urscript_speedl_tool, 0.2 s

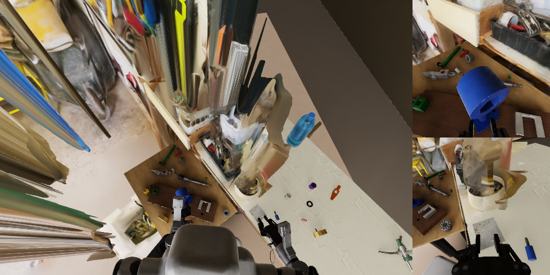R 273 1154 186, -35 46 82, 94 15 32, 25. L -103 1186 264, 5 64 76, 100 0 -7, 32. Camera 1202, 1 88 47, 100 -1 0

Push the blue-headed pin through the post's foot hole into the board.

speedl(in_tool([-0.016, 0.044, -0.037, -0.01, -0.05, -0.07]), a=5) # right
rq_move(164) # right
speedl(in_tool([0.000, 0.000, 0.000, 0.00, 0.00, 0.00]), a=5) # left
rq_move(139) # left
